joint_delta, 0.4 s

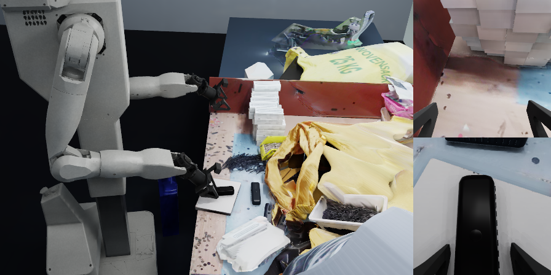R joints 19 -12 8 99 -21 -35 -15, 459 -234 31, 66 -2 -75, -4 -100 -1, 60. L joints -6 8 1 -98 0 40 1, 592 289 147, 79 6 -61, -2 -99 -12, 89. Torso joints -170. Base. Camera 234 -1686 1311, 11 82 -56, 99 -13 0

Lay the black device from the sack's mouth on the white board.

R507500492548499468492530 B500500500
